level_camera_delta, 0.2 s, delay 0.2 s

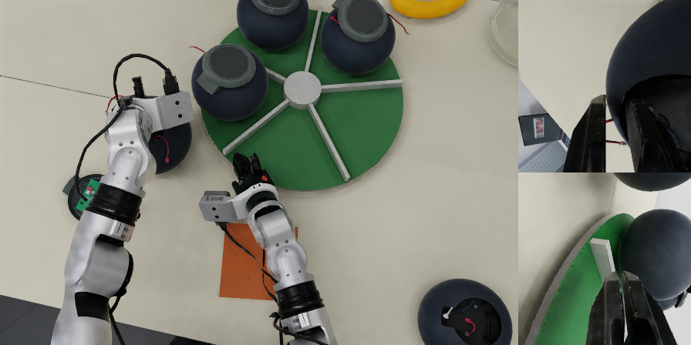R -36 771 291, -36 44 83, -16 -90 41, 0. L -197 722 371, -11 76 63, 14 64 -75, 12. Camera 842, 0 95 33, 100 0 0

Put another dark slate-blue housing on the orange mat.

R500500500500500500500 L497493502502498501488
